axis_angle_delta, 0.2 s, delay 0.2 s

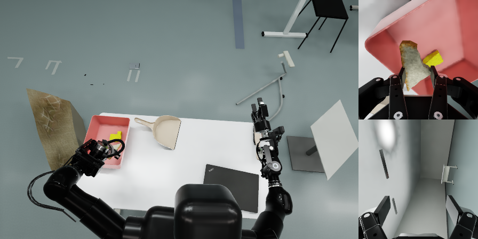R 641 -315 357, 95 19 23, 24 2 -97, 87. L 410 426 140, 42 7 -91, 43 86 27, 45. Camera -16 47 1278, 49 2 -87, 7 -100 2

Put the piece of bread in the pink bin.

left position: 1.7 5.8 -2.4; rotation: 0.56 -0.17 0.81 3.4; gripper: 0.0
